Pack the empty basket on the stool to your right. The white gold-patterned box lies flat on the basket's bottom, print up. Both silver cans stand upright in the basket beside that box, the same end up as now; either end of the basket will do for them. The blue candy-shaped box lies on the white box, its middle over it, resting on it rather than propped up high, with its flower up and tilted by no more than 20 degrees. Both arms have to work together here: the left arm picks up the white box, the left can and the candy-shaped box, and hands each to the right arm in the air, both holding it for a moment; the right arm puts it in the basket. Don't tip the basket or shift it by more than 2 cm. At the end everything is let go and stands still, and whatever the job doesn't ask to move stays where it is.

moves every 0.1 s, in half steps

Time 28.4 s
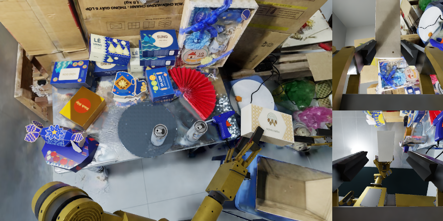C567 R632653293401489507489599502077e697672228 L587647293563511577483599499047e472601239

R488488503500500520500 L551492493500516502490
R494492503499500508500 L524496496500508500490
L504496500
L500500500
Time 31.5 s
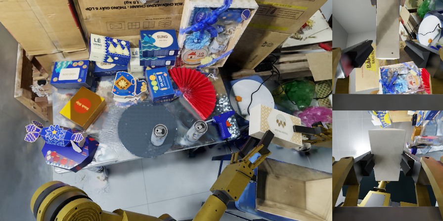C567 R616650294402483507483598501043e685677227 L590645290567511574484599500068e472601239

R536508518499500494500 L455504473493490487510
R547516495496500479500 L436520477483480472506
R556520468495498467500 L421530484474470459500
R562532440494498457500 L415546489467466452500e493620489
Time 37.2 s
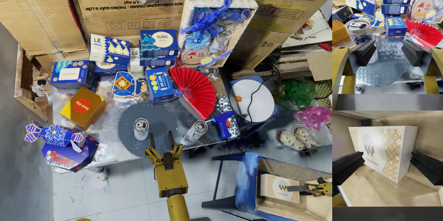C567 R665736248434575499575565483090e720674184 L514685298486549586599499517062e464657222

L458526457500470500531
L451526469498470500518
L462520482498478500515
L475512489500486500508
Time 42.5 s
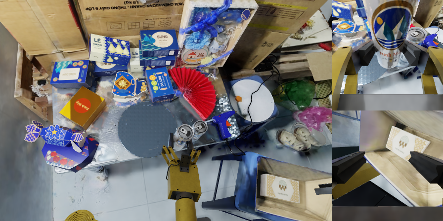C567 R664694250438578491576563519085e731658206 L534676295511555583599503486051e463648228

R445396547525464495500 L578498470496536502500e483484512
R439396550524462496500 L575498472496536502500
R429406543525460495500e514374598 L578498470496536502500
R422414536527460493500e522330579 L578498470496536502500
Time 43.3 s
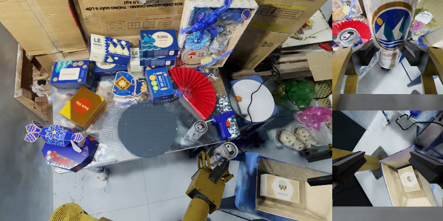C567 R627659264448584488545540580085e730587237 L570677280551561560575502434051e458642233

R398466514529450489500 L573508471496536502500
R391468519531448491500 L575510474496534502500
R391478523529448491500 L571512475496532502500e512486503
R391486527529448493500 L569510475496532502500e516486504
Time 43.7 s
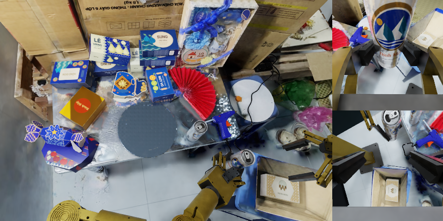C567 R607652268455589489517520597085e710570249 L582680275562564545558501419051e458639234

R419496522523464494500e405486542 L550508481496522500500
R446500513515476495500e437500530 L533502489498514500500
R473500505506488499500 L517502496500508500500
R494504501 L504498500
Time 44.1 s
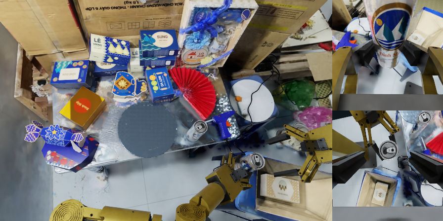C567 R595651272459591492497508600085e695568255 L591680272568564536547499412051e461637235

hold
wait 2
R496508500
R490518499
R484536498500500498494
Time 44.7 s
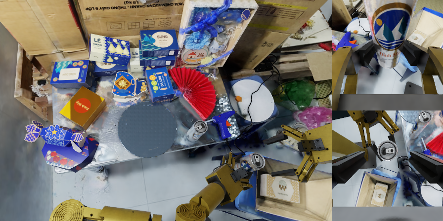C567 R593653272459591492498507600084e694569256 L591680272568564536547500412051e461637235

R478548496500500498494
R479552494500500500489
R479554494500500500493
R484542494498500498488
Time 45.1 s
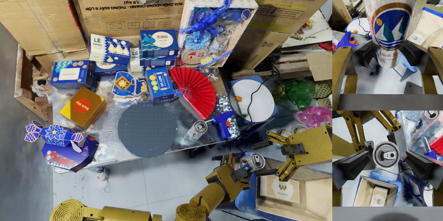C567 R589663271459591493498507600071e691572258 L591680272568564536547500412051e461637235

R491530493498500498488
R494516495500500500488
R498504498500500500488
R500500500500500500488
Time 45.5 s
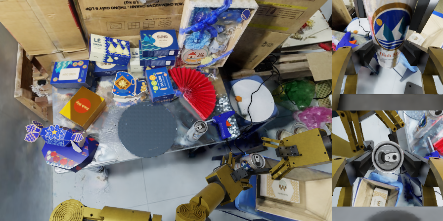C567 R588666271460591493498507600053e690573259 L591680272568564536547500412051e461637235

R500500502500500500488
R500500500500500500488
R500500500500500500489
R500500500500500500491
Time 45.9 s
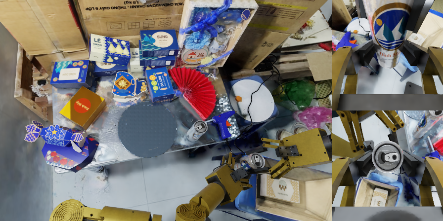C567 R588666271460591493498507600050e690573259 L591680272568564536547500412051e461637235

R500500500500500500494
R500500500500500500494
R500500500500500500504
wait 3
L500500500500500500508
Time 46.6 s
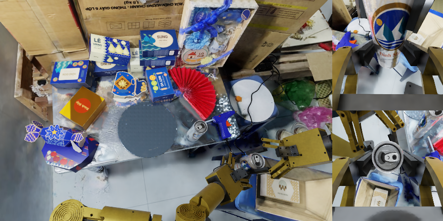C567 R588666271460591493498507600050e690573259 L591680272568564536547500412051e461637235

hold
R504498500 L496496500500500500520
R508496503 L492492497500500500520
R523484510 L481482490500498500524
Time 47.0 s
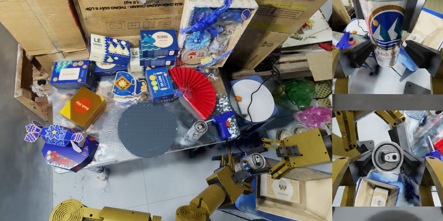C567 R588666271460591492498508600050e690573259 L591680270569564535546500411067e460637235

R539476516500498500500 L469472485500498500513
R563478511502490500500 L448462497498486496508
R586486501502482498500 L430456513497474492500
R606500489504476498500 L414460533497458486500
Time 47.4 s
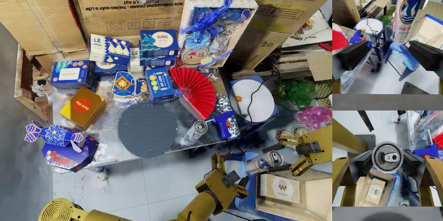C567 R601662272462592490489507599050e699574256 L581672270566562542556497417078e455637236

R615510480506470497500 L402466552496442481500
R619514474504468496500 L396472552494438481500
R619514474504468498500 L398472550494438481500
R619516474504468498500 L393482541494440481500e523544472
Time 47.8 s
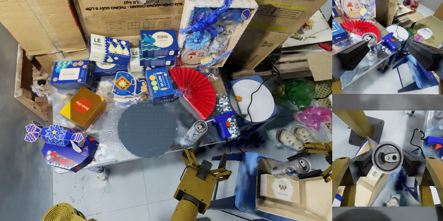C567 R630666266469594484462503592050e717583249 L554664285545556570589483457078e455645232

R619516474504470496500 L390492529494444481500e523548468
R617520474506472497500 L388506517492444481500
R615524474506472499500 L384508516494444483500
R613526473504474500500 L382510516494446483500
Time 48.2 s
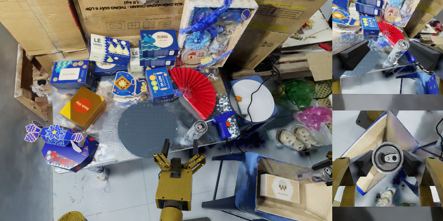C567 R657672260477596482441501581050e730597240 L528664290519555582595469498078e458652227

R613528473504476500500 L380510516494446483500
R603532474504478500500 L382510516496446483500e514524479
R597536478504478500500 L380508516496444483500e514520483
R568556481502484502500 L386514512494448483500
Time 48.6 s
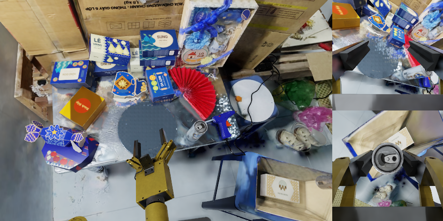C567 R680680255483597480428502569050e737618232 L502666294492557582583458537078e460656224

R542576484502492504500 L390510513494452483500
R524590482 L419508508495464489500
R509596487 L447506503499478494500
R505572488 L476504500500490496500
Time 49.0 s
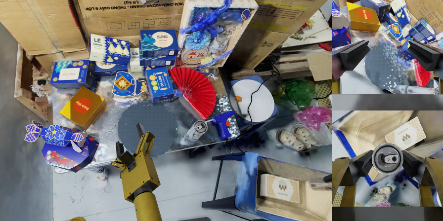C567 R685697253483597481426500567050e737635224 L488667295479560577569453555078e460657223

R505550488 L492502499
R503524494
R500508496
hold
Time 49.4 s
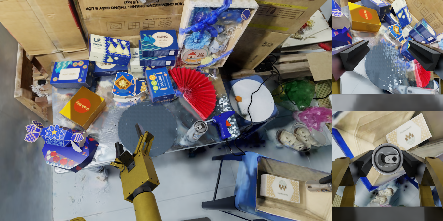C567 R686702252482596480426500567050e737639222 L488667295478560577569453555078e460657223

hold
R498514500
R498526500
R500546498
R500562498
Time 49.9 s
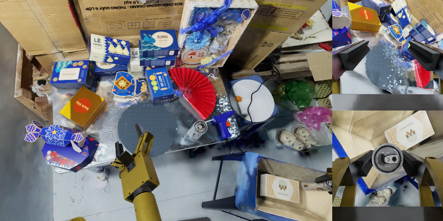C567 R685709253482597481426499567050e737641220 L488667295478560577569453556078e460657223

R501558494
R501548494
R502530496
R502516498
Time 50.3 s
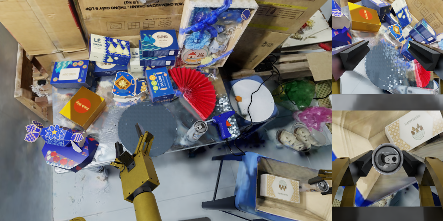C567 R686717252482597481426500567050e738643217 L488667295478560577569453556078e460657223

R500508500500500500521
R500502498500500500521
R500500500500500500516
hold
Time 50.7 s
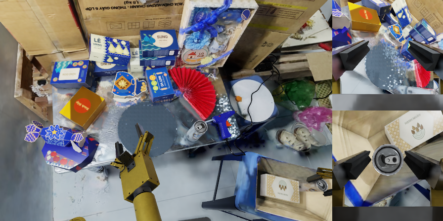C567 R686718252482597481426500567069e738643216 L488667295478560577569453556078e460657223

hold
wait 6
R500486500 L488504499498496500500
R500470500 L476506498498492498500
R494442503 L452512495499482494500
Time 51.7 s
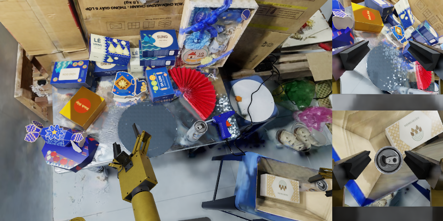C567 R685713252482596480426500567069e738641218 L484668294476561576565452559078e459657223

R489422507500504500500 L432518493497476494500
R461418524502510500500 L423522490497472492500
R436424536502516502500 L419522490497470492500
R417430544502520502500e504362555 L417524489497472492500
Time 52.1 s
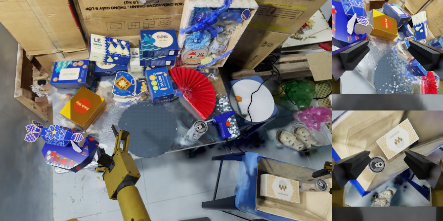C567 R674697257477596482434498575069e738627227 L468672293465564568548450572078e456659222

R403434548500524504500 L415522489497472492500e481518488
R405438548498524502500 L415524489497470492500e483518488
R405444548498526500500e454352558 L419526488497470490500
R401460542498526500500e442388554 L421522490497472492500
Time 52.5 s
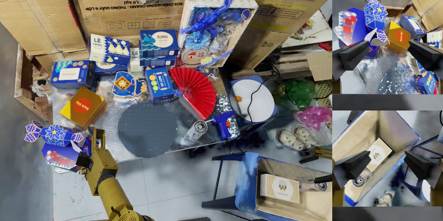C567 R650684267469594487451496587069e732597238 L451677291456568559528449581078e451662220

R395468543498526500500 L425520490497474494500
R387476543498526502507 L443514492496480496500
R381484542500528504507 L460510496498486496500
R379486542498528504508 L482504498500494498500e505508494
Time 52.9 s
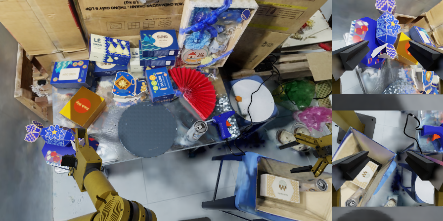C567 R626679277463593493472496596075e717583249 L439679289450570551515449585078e448663220

R379486542498528504505 L494500499e511508493
R381486542500528504507 L502504498
R377486542500528504505
R377488542498528504505
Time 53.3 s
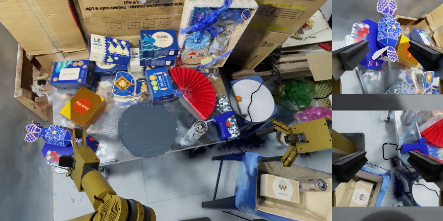C567 R603675286459591500493497600081e701576256 L439680289450570551515449585078e449663219

R377492542498528504500e394490531
R375498543500528504500e391498527
R375502541500528504500 Le515506493
R381504538498526504500 Le519508492
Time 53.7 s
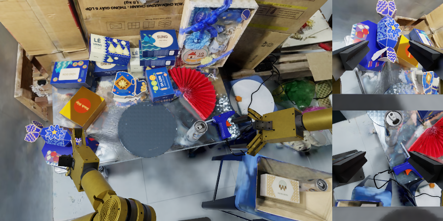C567 R574673298456589510519499598083e676574262 L438679289450570551515449585078e450664219

R383504538498526504500 L502504498
R415506527500518502500
R442506516500510500500
R473504507500506500500
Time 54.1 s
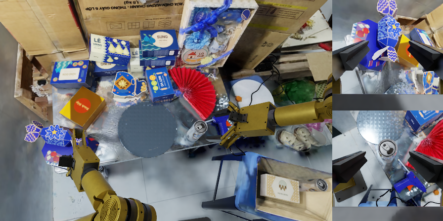C567 R557672303455588515532500595083e660575262 L438680289450570551515449585078e451665218

R494504499
hold
hold
hold
R496508504 L495506506
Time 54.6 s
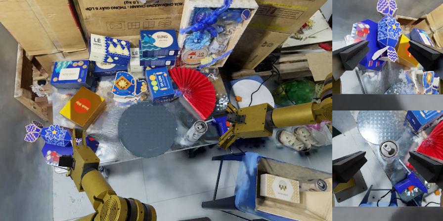C567 R557673303456588515532500595083e659576262 L439680289450570551515449585078e450665218

R489516505 L489514509500502500500
R483534508 L478528516
R477546510 L469538523498504500500
R477552508498500500494 L467542525498502500496
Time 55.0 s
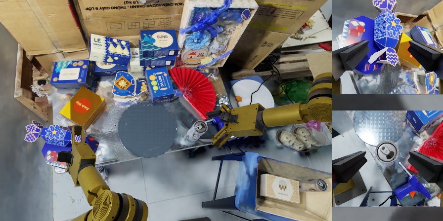C567 R553680305455588515533500595082e655580263 L436686294452571552517449584078e446667215

R478550504498500500494 L465542525
R484538502500500500488 L472534519500500502494
R490526501500500500488 L481524512500500502491
R494512499500500500488 L489514507500500500488
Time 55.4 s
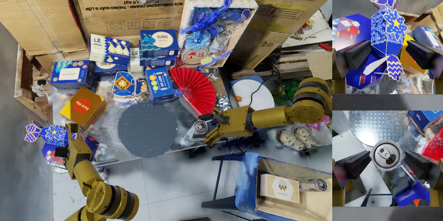C567 R550686306455588515533501594066e652586264 L431692298452570552518449584069e442669213

R498504498500498500488 L494506501500500500488
R500496498500498500488 L498500500500498500488
R502490498500500500488 L500496500500498500488
R504470496500500500488 L506476501500500500488
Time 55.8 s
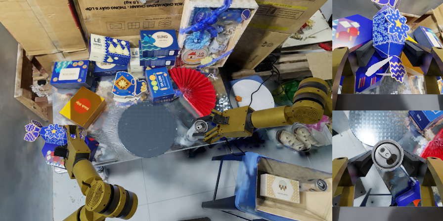C567 R551685306455588515532500595052e652585264 L430691298451570552517450585056e442669213

R507450495500500500488 L508460501500500500489
R511432493500500500489 L517440506500500498491
R515424489500500500490 L525428507500500498494
R511440493502502502494 L525438509502502500494
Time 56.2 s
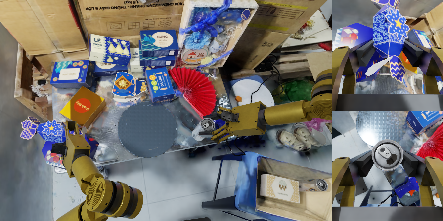C567 R553673304456589515532500595050e655577262 L433680298452571551517450585055e445663220

R509456495502500500494 L521454506502502500504
R504478498500500500494 L512478503
R500492500500500500504e506504503 L506492503
hold
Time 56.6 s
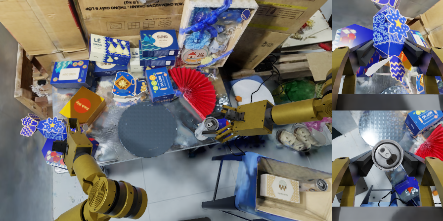C567 R554669303456588515532500595050e657575262 L435676299452571552517449585055e447660222

hold
hold
hold
R517500492500494500500 L516498502500506500500
R532500481500488500500 L530494503500514500500
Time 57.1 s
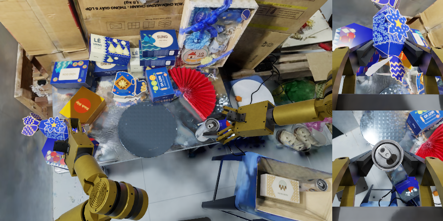C567 R556669301455589513529500596050e660575262 L437675299453571553520450584055e448660222

R566500465500476502500 L560488506500528500500
R591496451500466502500 L584484509498538500500
R608494447498464502500 L597482510498544498500
R612494443500462502500 L601480510498546498500
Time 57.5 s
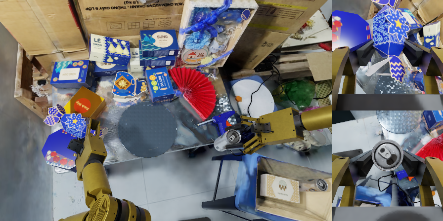C567 R575670290454589501502500600050e680578262 L454673300470572562543452576055e450660222

R613494441500462502500 L603480511498546500500
R613494441498460502500 L603478511500546500500
R610494443498462502500 L601480498500548498500
R611496441498462502500 L598482486498550498500
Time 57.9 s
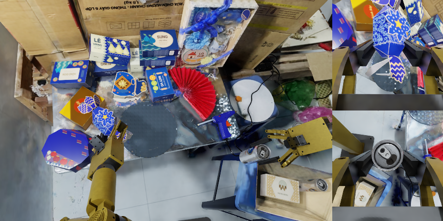C567 R600670277456589486471500596050e700583259 L476670300494573568568453557055e452659223

R611496441500462502500 L595484472498550498500
R610496443500462502500 L592484461498552498500
R611500441500462502500 L591486455498552498500
R609504441500464502500 L591486453498552498500
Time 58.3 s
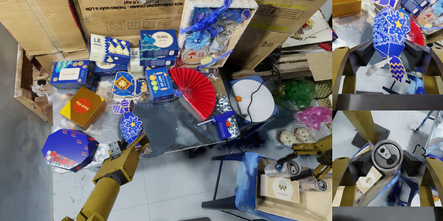C567 R623670264462589474443500582050e715590252 L496667292521575563584454527055e454658224

R609510441500468502500 L591486451498552500500
R608512443500470502500 L590484451498552500500
R604514442500470502500 L589484453498552498500
R607516441498468502500 L591484453498554498500
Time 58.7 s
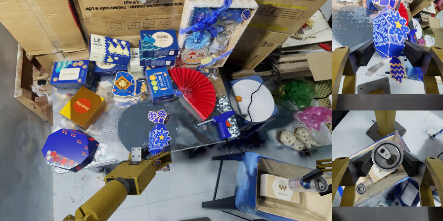C567 R647673251470589465424500565050e728600244 L516665281544576548588454492055e456656226

R607516441500468502500 L589486455496552498500
R607516441500470502500 L591488457496550498500
R600520444500470502500 L594492463498552500500e502470520
R594526449500472502500 L598494470498552500500e502462524
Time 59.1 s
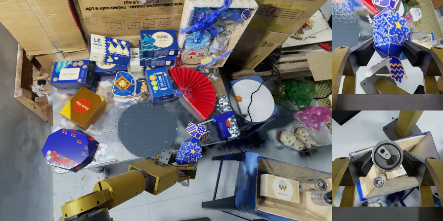C567 R671677238480588458411502545050e736612235 L537663271560576525577452458055e459651229

R572550463500480502500 L593496475496552500500
R547570477500488504500 L595496476496552500500
R530586485 L593496475496548500500
R517594494 L591496475496546500500
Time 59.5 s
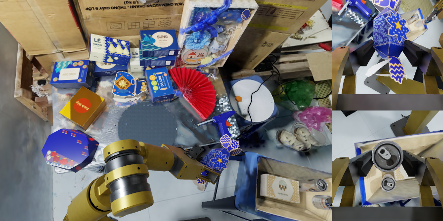C567 R680693235483589457407500537050e739625227 L556663266565576499556451434055e464641233

R511572495 L568494481498534500500e524436521
R509548493 L546494487498522500500e510446517
R504524496 L516498500500510502500
R502506496 L504498502
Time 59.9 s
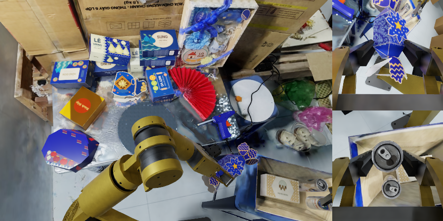C567 R682701234483588456407500537050e740628225 L564662264564576489546450427055e467632236

hold
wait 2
R500514502
R502526502
R506546501
